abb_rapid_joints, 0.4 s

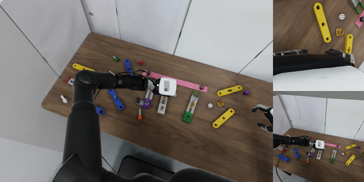R joints -3 -61 8 -12 -32 -10 14, 413 -342 129, 14 31 -94, 79 54 30, 47, tips -49 123 171, -44 187 168, -39 122 101, -55 121 97, -76 122 92. L joints -61 39 -93 14 46 -3 14, 461 63 20, 25 0 -97, 2 -100 1, 36, tips 30 129 177, 28 181 175, 27 120 107, 46 120 106, 67 124 106. Camera 56 99 807, 42 13 -90, 31 -95 0
T_ROB_R: MoveAbsJ [-2.9,-61.1,7.9,-11.8,-31.6,-10.4,13.6], vmax, fine, tool0;
T_ROB_R: g_MoveTo 47.3;
T_ROB_R: Set_thumb [-48.8,122.9,171.2];
T_ROB_R: Set_index [-44.4,187.0,167.6];
T_ROB_R: Set_middle [-39.2,121.9,100.5];
T_ROB_R: Set_ring [-55.3,121.4,96.5];
T_ROB_R: Set_little [-76.0,121.6,91.6];
T_ROB_L: MoveAbsJ [-60.6,38.5,-93.5,13.9,45.8,-3.1,13.7], vmax, fine, tool0;
T_ROB_L: g_MoveTo 35.7;
T_ROB_L: Set_thumb [29.7,129.0,176.8];
T_ROB_L: Set_index [27.7,181.5,174.9];
T_ROB_L: Set_middle [27.4,120.3,106.9];
T_ROB_L: Set_ring [46.2,119.6,106.3];
T_ROB_L: Set_little [66.5,124.0,105.7];

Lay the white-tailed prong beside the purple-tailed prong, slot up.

T_ROB_R: MoveAbsJ [-3.2,-61.0,7.9,-11.9,-31.4,-10.2,13.7], vmax, fine, tool0;
T_ROB_R: g_MoveTo 45.0;
T_ROB_R: Set_thumb [-49.0,122.1,171.3];
T_ROB_R: Set_index [-44.4,187.4,167.6];
T_ROB_L: MoveAbsJ [-60.6,38.6,-93.3,13.7,46.0,-2.7,13.8], vmax, fine, tool0;
T_ROB_L: g_MoveTo 19.7;
T_ROB_L: Set_thumb [29.8,128.7,176.9];
T_ROB_L: Set_index [27.7,181.3,174.9];
